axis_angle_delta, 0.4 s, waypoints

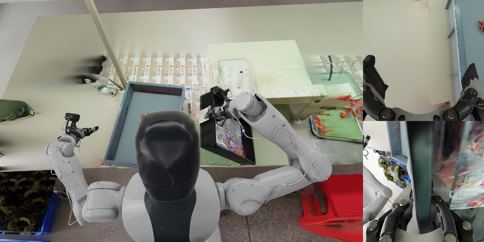R 371 -169 423, 23 60 -76, -4 -78 -63, 12. L 457 502 232, 80 -15 -58, -18 -98 1, 121. Camera -87 -46 1289, 46 0 -89, -5 -100 -2

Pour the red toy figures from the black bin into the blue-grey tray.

right position: -0.4 -6.8 -9.8; rotation: -0.99 0.17 0.01 11.7; gripper: 0.0
